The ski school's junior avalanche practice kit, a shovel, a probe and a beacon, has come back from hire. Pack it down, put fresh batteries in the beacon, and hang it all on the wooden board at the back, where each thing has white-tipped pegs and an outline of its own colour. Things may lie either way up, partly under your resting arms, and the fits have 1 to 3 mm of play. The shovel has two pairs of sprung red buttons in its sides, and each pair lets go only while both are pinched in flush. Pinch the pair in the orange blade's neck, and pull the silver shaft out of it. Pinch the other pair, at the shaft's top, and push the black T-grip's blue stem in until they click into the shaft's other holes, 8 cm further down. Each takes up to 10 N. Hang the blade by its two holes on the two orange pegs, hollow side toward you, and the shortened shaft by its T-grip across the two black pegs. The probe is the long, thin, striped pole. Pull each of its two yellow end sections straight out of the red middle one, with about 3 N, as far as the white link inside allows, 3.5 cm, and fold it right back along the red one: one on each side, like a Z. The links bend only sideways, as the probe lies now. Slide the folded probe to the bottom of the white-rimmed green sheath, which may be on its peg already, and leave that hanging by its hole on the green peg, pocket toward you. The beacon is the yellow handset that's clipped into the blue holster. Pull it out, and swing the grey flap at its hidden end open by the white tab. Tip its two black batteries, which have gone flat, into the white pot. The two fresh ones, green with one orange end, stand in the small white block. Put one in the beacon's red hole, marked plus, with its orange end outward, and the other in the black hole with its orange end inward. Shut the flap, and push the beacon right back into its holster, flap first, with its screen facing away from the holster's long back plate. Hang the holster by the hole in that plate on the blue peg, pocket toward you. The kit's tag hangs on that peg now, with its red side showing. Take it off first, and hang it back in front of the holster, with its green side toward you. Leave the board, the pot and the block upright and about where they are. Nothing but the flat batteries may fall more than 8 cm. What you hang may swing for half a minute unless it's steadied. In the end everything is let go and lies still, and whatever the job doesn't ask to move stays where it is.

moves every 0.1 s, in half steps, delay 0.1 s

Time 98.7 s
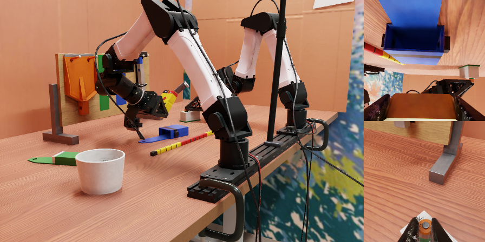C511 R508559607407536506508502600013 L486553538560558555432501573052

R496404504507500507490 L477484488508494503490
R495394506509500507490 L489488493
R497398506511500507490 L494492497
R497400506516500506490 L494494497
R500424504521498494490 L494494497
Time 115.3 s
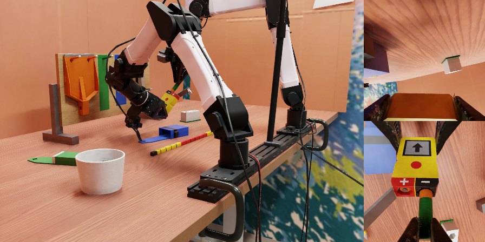C511 R500530564472596507435476572013 L486556556552557563436477573052

hold
hold
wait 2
R498506500
R496510500
R494514499
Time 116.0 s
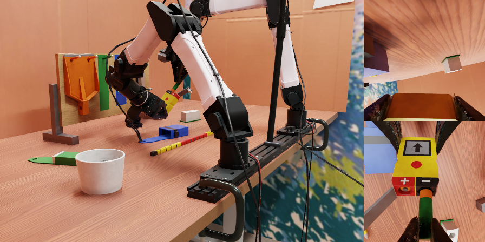C511 R500530564471596507435476572013 L486556556552557564436477573052

R492518497500500502490
R492516497
R492516497
R492514497500500502490
R492516497
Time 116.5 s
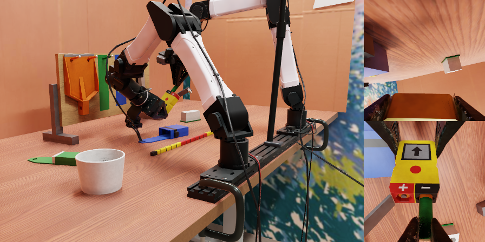C511 R498532563469595506436474572013 L486556556552557564436477573052

R492516495
R492516495500502502490
R492516497
R492516497
R492516497500500502490
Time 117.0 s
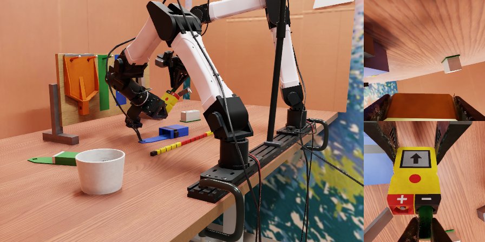C511 R497534562467594506436473572013 L486556556552557564436477573052

R494514497
R498510500
R500506500
R500506500
R500506500
R500506500
R500506500
R500506500
R500506500
R500504500
R500504500
R500504500
